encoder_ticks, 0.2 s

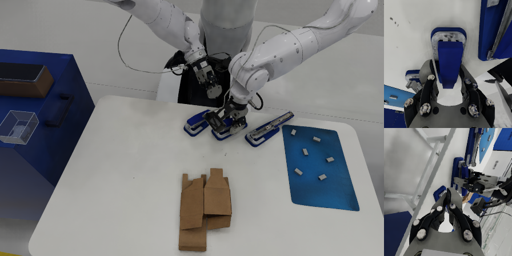R joints 2 -72 -62 -116 -95 35 57, 282 -31 62, 60 51 -62, 48 40 78, 0. L joints 15 -75 7 -75 21 10 -65, 385 32 20, 4 -6 -100, -82 -58 0, 50. Camera 926 -90 729, -59 -2 -81, -7 100 3
2073,1229,1339,731,962,2445,2692,0,2218,1199,2131,1193,2289,2165,1313,50

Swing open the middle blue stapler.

2073,1229,1339,731,962,2445,2692,0,2222,1195,2133,1201,2291,2162,1318,67
